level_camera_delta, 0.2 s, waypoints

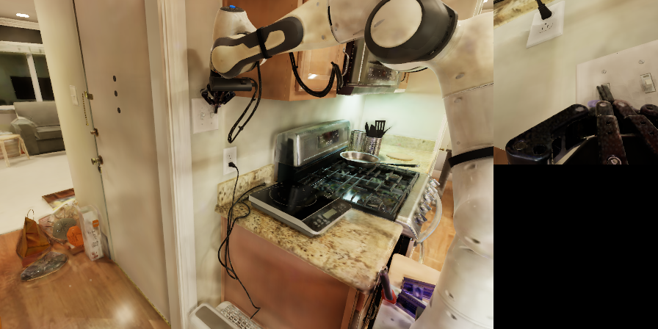R -115 109 929, -20 85 49, -92 0 -38, 0. Camera 533, 1 33 94, 100 -3 0

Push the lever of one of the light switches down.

R498509508501497501501
